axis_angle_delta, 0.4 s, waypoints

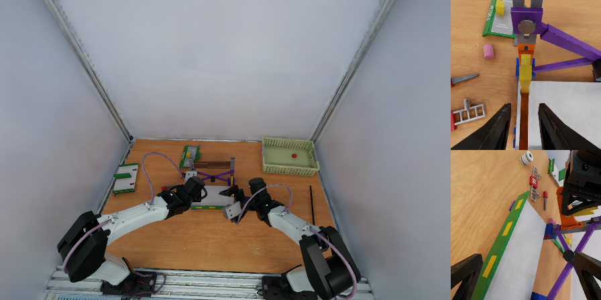R 286 -51 121, 22 84 -50, 59 29 75, 91. L 350 98 122, 70 2 -71, 2 -100 0, 29. Camera -51 -64 895, 63 2 -77, 3 -100 0

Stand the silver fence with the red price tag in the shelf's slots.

right rotation: -0.24 0.96 -0.14 0.1; gripper: 9.2
left position: -2.5 0.1 2.9; rotation: -0.55 -0.83 0.08 0.8; gripper: 3.0
